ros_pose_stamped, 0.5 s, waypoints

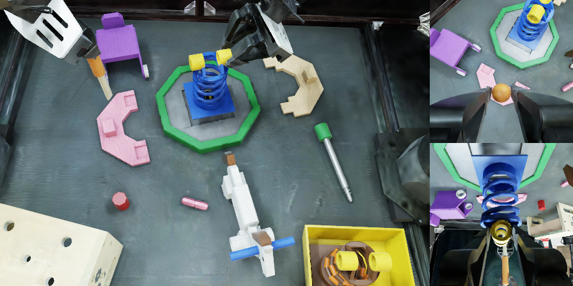R 170 -54 176, -21 68 -70, -96 -26 4, 28. L 100 160 271, 33 -36 -87, -72 -70 2, 19. Camera -261 -11 699, 44 -4 -90, 1 -100 5
right_pose: {position: {x: 0.1695, y: -0.0543, z: 0.1757}, orientation: {x: -0.729, y: 0.565, z: 0.317, w: 0.219}}
right_gripper: {position: 0.0277}
left_pose: {position: {x: 0.1000, y: 0.1598, z: 0.2711}, orientation: {x: 0.891, y: -0.374, z: 0.232, w: 0.106}}
left_gripper: {position: 0.0191}

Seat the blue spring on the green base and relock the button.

right_pose: {position: {x: 0.1718, y: -0.0518, z: 0.1695}, orientation: {x: -0.735, y: 0.558, z: 0.319, w: 0.216}}
right_gripper: {position: 0.0000}
left_pose: {position: {x: 0.1000, y: 0.1606, z: 0.2708}, orientation: {x: 0.892, y: -0.370, z: 0.235, w: 0.108}}
left_gripper: {position: 0.0000}
